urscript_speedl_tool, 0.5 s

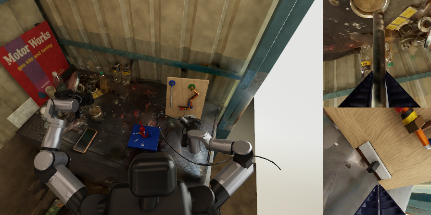R 227 996 687, 10 50 86, 54 -75 37, 4. L -457 801 746, 5 65 76, -95 -20 23, 22. Camera 1040, 0 78 63, 100 0 0

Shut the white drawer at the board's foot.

speedl(in_tool([0.000, 0.000, 0.002, 0.00, 0.00, -0.01]), a=5) # right
rq_move(248) # right
speedl(in_tool([0.010, 0.018, -0.006, -0.04, -0.02, -0.52]), a=5) # left
rq_move(255) # left
